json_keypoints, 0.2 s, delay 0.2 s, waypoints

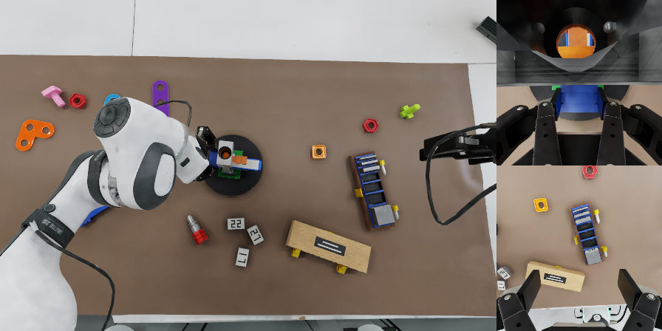R 544 -358 333, 0 1 -100, -8 -100 -1, 88. L 583 88 87, -2 -35 -94, -99 12 -2, 46. Camera 459 9 765, 16 -2 -99, 0 -100 2
{"right": {"points": [544.2, -358.6, 452.5, 548.3, -304.1, 332.9, 539.4, -411.3, 332.2]}, "left": {"points": [584.9, 129.5, 199.3, 549.8, 91.4, 86.1, 615.6, 83.7, 87.7]}}

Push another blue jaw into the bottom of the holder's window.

{"right": {"points": [544.2, -358.5, 452.6, 548.3, -304.0, 333.0, 539.4, -411.2, 332.2]}, "left": {"points": [591.6, 110.2, 189.8, 574.0, 71.9, 76.7, 600.1, 69.0, 76.7]}}
